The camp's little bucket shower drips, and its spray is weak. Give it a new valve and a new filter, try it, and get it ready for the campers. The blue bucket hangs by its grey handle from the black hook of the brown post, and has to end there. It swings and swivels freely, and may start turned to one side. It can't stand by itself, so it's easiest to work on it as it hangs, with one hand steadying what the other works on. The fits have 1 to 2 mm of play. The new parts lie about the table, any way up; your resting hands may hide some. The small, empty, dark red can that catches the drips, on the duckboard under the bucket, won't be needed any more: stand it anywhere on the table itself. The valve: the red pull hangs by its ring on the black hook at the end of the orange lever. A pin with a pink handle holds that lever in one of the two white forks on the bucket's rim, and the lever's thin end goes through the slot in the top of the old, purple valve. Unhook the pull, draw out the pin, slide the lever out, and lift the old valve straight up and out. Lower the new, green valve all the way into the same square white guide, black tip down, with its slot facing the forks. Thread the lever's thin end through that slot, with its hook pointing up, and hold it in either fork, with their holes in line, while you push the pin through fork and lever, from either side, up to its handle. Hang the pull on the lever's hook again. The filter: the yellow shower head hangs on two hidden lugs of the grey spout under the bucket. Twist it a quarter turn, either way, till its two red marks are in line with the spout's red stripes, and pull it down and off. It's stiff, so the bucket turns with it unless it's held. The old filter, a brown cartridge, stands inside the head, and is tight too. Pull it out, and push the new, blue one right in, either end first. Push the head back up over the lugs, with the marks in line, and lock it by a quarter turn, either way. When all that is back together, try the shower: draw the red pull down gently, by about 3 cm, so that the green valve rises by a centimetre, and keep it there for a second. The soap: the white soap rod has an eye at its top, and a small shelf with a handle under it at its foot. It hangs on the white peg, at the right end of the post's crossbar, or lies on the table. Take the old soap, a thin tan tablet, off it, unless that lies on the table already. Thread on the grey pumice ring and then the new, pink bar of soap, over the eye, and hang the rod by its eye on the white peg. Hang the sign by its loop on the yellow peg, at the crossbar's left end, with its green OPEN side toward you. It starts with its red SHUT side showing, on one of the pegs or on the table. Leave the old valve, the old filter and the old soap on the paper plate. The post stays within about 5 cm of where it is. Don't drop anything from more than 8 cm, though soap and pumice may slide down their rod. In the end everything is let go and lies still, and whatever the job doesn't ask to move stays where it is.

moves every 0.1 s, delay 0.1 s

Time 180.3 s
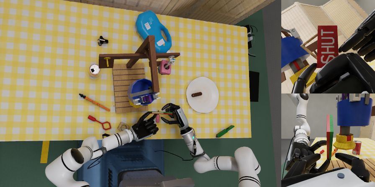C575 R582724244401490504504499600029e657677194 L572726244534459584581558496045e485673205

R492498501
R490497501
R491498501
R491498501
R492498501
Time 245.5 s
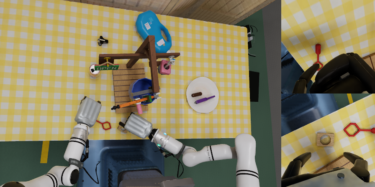C575 R544740229482598494411487544066e644666211 L504734246515599497540497592035e455637193

R498510496494501499500 L499518489499502499500
R497510496493501499500 L499517490499502499500
R497509497494501499500 L498517490498502500500
R498507497496501499500 L499514492498502500500
R499506497496501500500 L499512493
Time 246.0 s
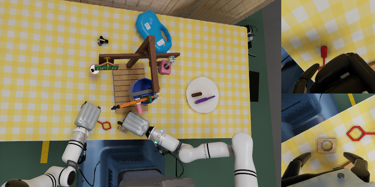C575 R543746228484597483412494548066e641666212 L504743241516598493545499589035e455643192

R499505497497500500500 L499509494499501499500
R499504498497500499500 L499508495
R499504497497500499500 L497508496
R499503498498500500500 L498507495499501500500
R499504498498501500500 L499507496
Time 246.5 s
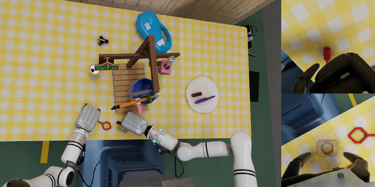C575 R543748227485596478413497549066e640666213 L504747239517598491546500589035e455646191

R499503497 L498505497
R500501498 L499503498
L499501499
hold
hold
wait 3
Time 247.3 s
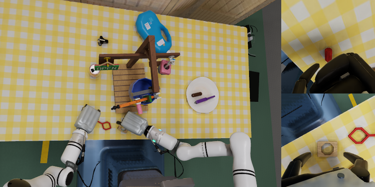C575 R543748227484596477413498550066e639667212 L504748238517598491547500588035e455647191

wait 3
R499507499 L500507500
R499513498 L501513499
R499515498 L501514499
R499509499 L501508500
R500507500 L501506500
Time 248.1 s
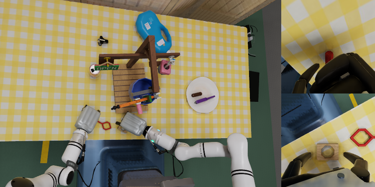C575 R542752226485596477413498549066e639670211 L504752237517598491547500588035e456651191

R500507500 L501507500
R500508499 L501507500
R499508499 L500507500
R499508499 L500508499
R500507499 L500507499
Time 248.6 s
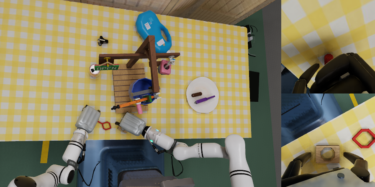C575 R542756226485596477413498549066e638673209 L505756237517598491547500588035e456654190

R500504500 L501504500
R500502500e498498502
hold
hold
R501500502
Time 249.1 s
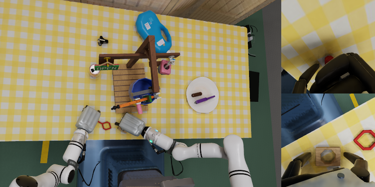C575 R542757225484596476413498550066e638674209 L505757237517598491547500588035e457655190

hold
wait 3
R500500501499500500460 L500500500500500500462
R500500501499500500460 L500500500500500500462
R499500501500500500460 L500500500500500500488
R499500500500500500460 L500500500500500500488
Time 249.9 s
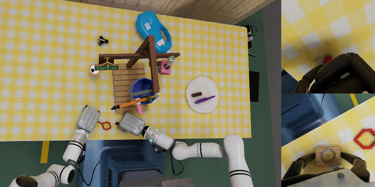C575 R542757226485596476413498549049e638673209 L505757237517598491547500588016e457655190

R499500500500500500460 L500500500500500500488
R503486500500501499490 L500486501500499498490
R508472501 L501472501500499497490
R520477504499505499490 L500472503500498494490
R531490506499508498490 L500479504500496490490
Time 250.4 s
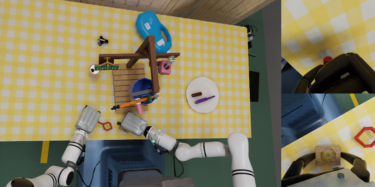C575 R546750227485596477414499552049e641667211 L506749237523597490545498589016e455650190

R535496505499509497490 L499484503499496490490
R535496505499509498490 L499487503499496491490
R536497505499509498490 L499488503500496490490
R537498506499509497490 L499489503500496490490
R535497508499510497490 L498490503500497491490
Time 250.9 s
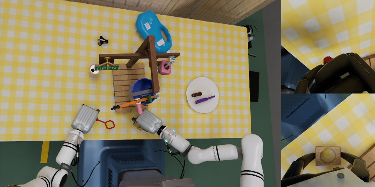C575 R564748230486596478424504565049e651662209 L507743238543590491537492593016e453647187

R535497510499511498490 L499489503499497490490
R535498510499511498490 L499490503499496490490
R535498511499511498490 L499490503500496491490
R534498512498511499490 L500489503500496490490
R534497513498511499490 L501489503499496489490
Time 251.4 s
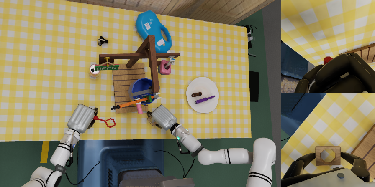C575 R582747237485597479438507578049e659657206 L507737239560579493528487595016e451647184

R533497514499512499490e510486496 L501490503499496490490
R532497515499512499490e508487497 L501490502499496490490
R533498515498512498490 L501489502499496489490
R533497516498512500490 L501489503500496490490
R532497517498513500490 L501489503500496490490
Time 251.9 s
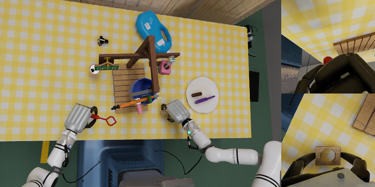C575 R596745244483596480454510588049e664651204 L508732240574567496519485597016e451648183

R533498518498513499490 L501490502499496489490
R532497518499513499490 L501490502499496490490
R532497519499512499490 L501490502499496490490
R532498518499513500490 L502489502499496489490
R532498518499513500490 L501490502500496489490
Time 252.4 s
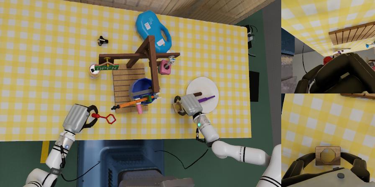C575 R612744253479596481475513596049e667646202 L509727241586551500509484598016e450650181

R532499517499513500490 L501489502500496489490
R532498518499513499490 L501489502499496490490e501504501
R532499517500513499490 L502489503499496490490e502504501
R531499517501513500490 L503490502499496489490
R531499516501513500490 L502490502499496489490
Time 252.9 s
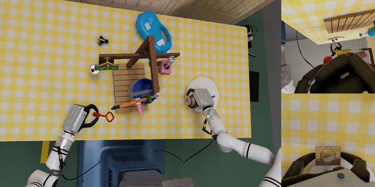C575 R629744262476596486497514599049e668643202 L510721243594533506499485599016e451653180

R532500515502513500490 L501489502499496489490
R533501515503514500490 L501488503499496488490
R529502513502513499490e497502503 L501490502499496490490
R529503512503513499490e496505503 L501490502499496490490
R530503513504513499490 L502488502499495487490
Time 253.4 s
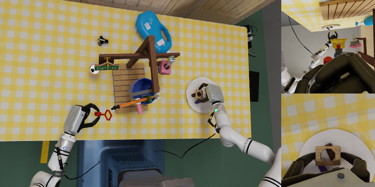C575 R644744271474597496521510597049e668645202 L510716244598514512489488599016e451656178

R527505509503511500490 L502490502499496489490
R527505509504512500490 L502490502499496489490
R527506510504513500490 L501488503499495489490
R525506509504511499490 L501490502499496490490
R517510506503507500490 L501489502499496489490
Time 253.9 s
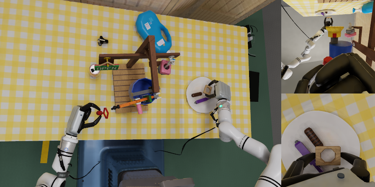C575 R660746277476597509542502591049e666651202 L511710245598493520480493598016e452660176

R511514503502505500490 L501489502499495488490
R507515501501504500490 L502489502499496489490
R503509501 L501494501499498494490
R501507500 L503496502500498497490
R500507499 L505496503500498497490
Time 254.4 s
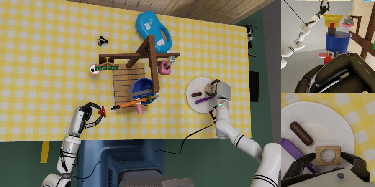C575 R663750279477596513547499588049e664656202 L512706245595480525474498597016e452662175

R499508498 L507495502500499497490
R500508498 L506496502500499497490
R500508499 L506496503499499497490
R500508499 L507496503499499497490
R500507498 L506496502
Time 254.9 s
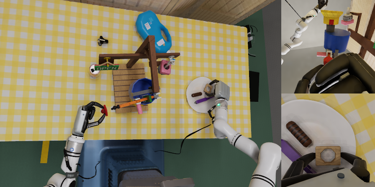C575 R663753279477596513547499588049e663658202 L515705246593475527472500596016e453663175

R500504498 L503498501
R499502498
R500502499
R500502499
R499501499
R499501498
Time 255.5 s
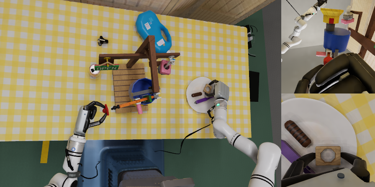C575 R663754279477596513547499588049e663659201 L516704247593474527472500596016e453664175

R499501498
hold
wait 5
R500501500500500500525
R500500500500500500525
R500500500500500500519
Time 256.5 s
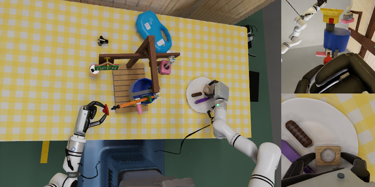C575 R663755278477596513547500588060e663659201 L516704247593474527472500596016e453664175

R500500500500500500506
hold
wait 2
R500490500 L508501502501498500490
R501479500 L516501505502497500490
R505471500500498500500 L519502505502497498490
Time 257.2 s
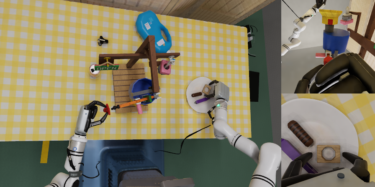C575 R663752278477596512547500588062e664657201 L518705248593475529470499595016e454666176

R507470499501495500500 L517503505502498498490
R513474494501491500500 L514507504
R516479492501489499500 L511507503
R513487493501492499500 L507506501
R509490494500493500500 L503506501
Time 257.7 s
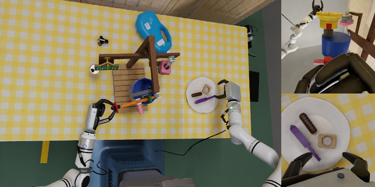C575 R670739276476597511535498593062e673645194 L525707250591473530468497595016e459673177

R507491495500492500500 L501506500
R509490497501493499500 L501506500
R507493497501495499500 L501505499
R506494498501496500500 L500505499
R504496499 L500503499
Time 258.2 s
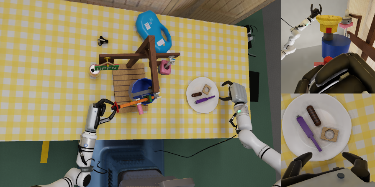C575 R673735274475596510526497597062e677641189 L526709250591473530468497595016e461675177

R503498500 L500505499
L500507499
L501508499
L501507499
L500504499
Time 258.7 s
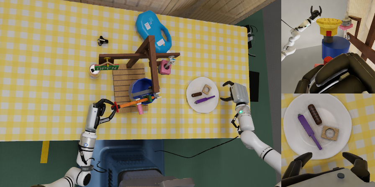C575 R673735273475596509525497597062e678641187 L526712250591473530468497595016e462677177

L500502499
hold
hold
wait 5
L500504499
L501507500
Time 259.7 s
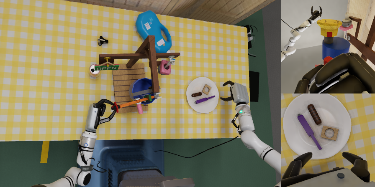C575 R674735274475596509525497597062e678641187 L526713250591473530468497595016e463678177

L501508500
L502508500
L502508500
L502508500
L501508500
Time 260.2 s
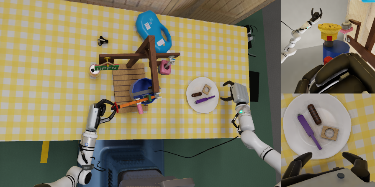C575 R674735274475596509525497597062e678641187 L527717250591473530468497595016e465680176

L501508500
L501505500
L501505500
L501507500
L501506500
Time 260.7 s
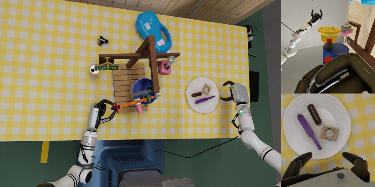C575 R674735274475596509525497597062e678641187 L527719250591473530468497595016e466682176

L500503500
hold
hold
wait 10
L501501501
L501502501
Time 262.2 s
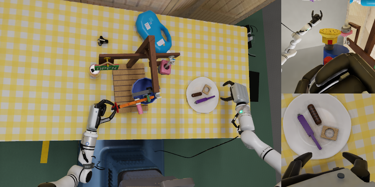C575 R674735274475596509525497597062e678641187 L527721250591473530468497595016e467683176

hold
hold
hold
hold
hold
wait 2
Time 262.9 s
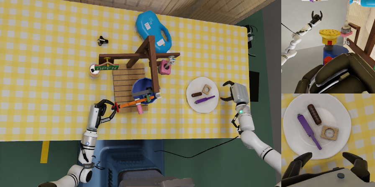C575 R674735274475596509525497597062e678641187 L527721250591473530468497595016e468683176

hold
hold
hold
hold
hold
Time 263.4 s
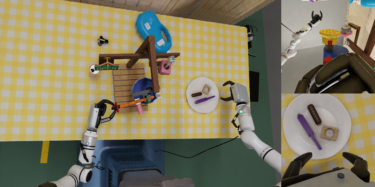C575 R674735274475596509525497597062e678641187 L527721250591473530468497595016e468683176

hold
hold
hold
hold
L499495499
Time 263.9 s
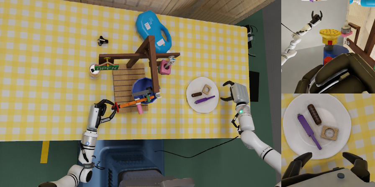C575 R674735274475596509525497597062e678641187 L527721250591473530468497595016e467682176

L498489499
L496486499
L495486499
L496486499
L496486499
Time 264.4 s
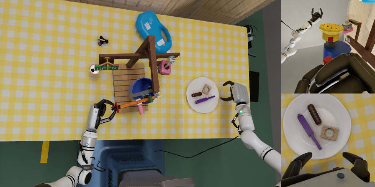C575 R674735274475596509525497597062e678641187 L527716250592473530468498595016e464679176

L497491500
L498497500
hold
hold
hold
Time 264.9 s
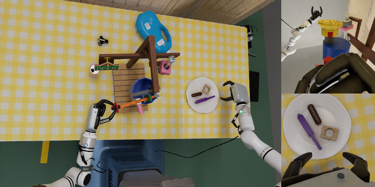C575 R674735274475596509525497597062e678641187 L526713250591473530468498595016e462677177

hold
L499500500500500500529
L499500500500500500529
L499500500500500500517
L500500500500500500505
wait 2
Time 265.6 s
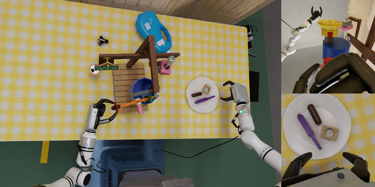C575 R674735274475596509525497597062e678641187 L526713250591473530468498595034e462676176

hold
L495491497
L489482494
L481479491
L477482489
L479490490
L484497492
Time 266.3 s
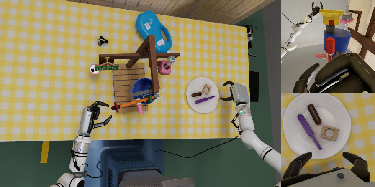C575 R674735274475596509525497597062e678641187 L518705246591472530468498595034e456670174

L489500493
L490500495
L492500496
L493500496
L493501496
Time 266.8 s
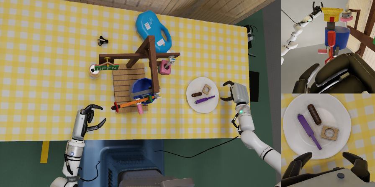C575 R674735274475596509525497597062e678641187 L513704243591473530468498595034e453666172

L493501496
L494500497
L497500498
hold
hold
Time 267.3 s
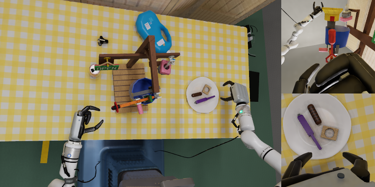C575 R674735274475596509525497597062e678641187 L511704242591473530468498595034e453665171

hold
hold
hold
hold
hold
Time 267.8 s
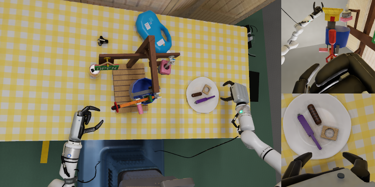C575 R674735274475596509525497597062e678641187 L511705242591473530468498595034e453665171

hold
hold
hold
hold
hold
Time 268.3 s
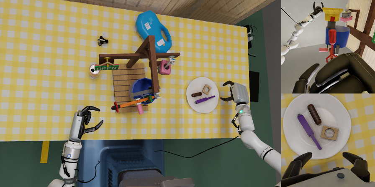C575 R674735274475596509525497597062e678641187 L511705242591473530468498595034e453665171

hold
hold
hold
hold
hold
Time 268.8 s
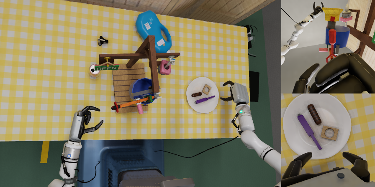C575 R674735274475596509525497597063e678641187 L511705242591473530468498595034e453665171

done
